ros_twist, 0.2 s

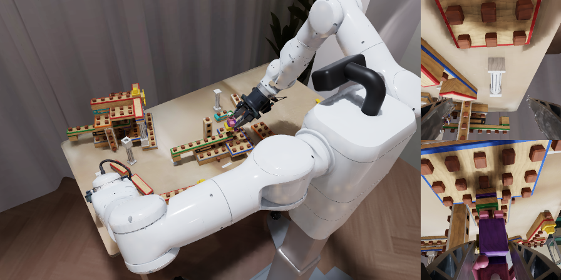R 446 -47 137, 18 67 -72, -94 33 7, 36. L 478 464 93, 70 -6 -71, 9 100 0, 86. Camera -238 542 957, 57 -40 -71, -58 -82 0

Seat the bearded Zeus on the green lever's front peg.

right_twist: {linear: {x: 0.004, y: 0.004, z: -0.031}, angular: {x: 0.02, y: -0.13, z: 0.15}}
right_gripper: {position: 0.000}
left_twist: {linear: {x: 0.008, y: 0.006, z: -0.009}, angular: {x: 0.00, y: 0.00, z: 0.00}}
left_gripper: {position: 0.087}
